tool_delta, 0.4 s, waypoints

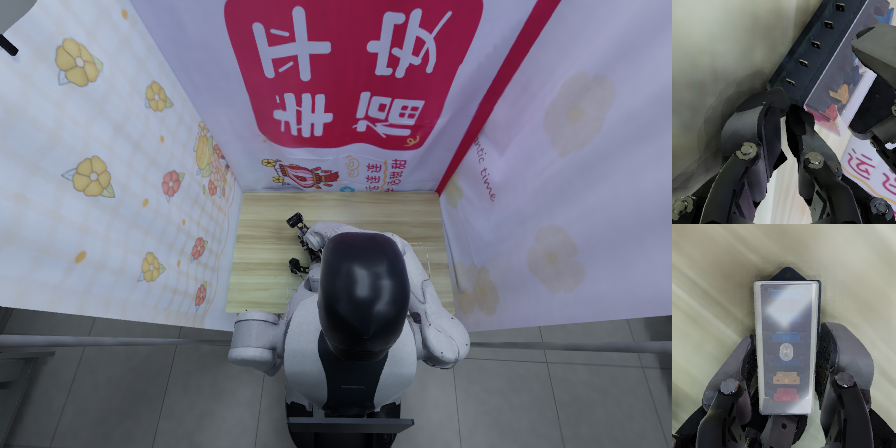R -143 1263 457, -32 89 31, 75 4 66, 41. L -106 1290 410, -15 63 76, -11 -78 62, 0. Camera 1303, -1 92 38, 100 1 0

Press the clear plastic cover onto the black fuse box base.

R493499505498499499477 L501492500502499502500
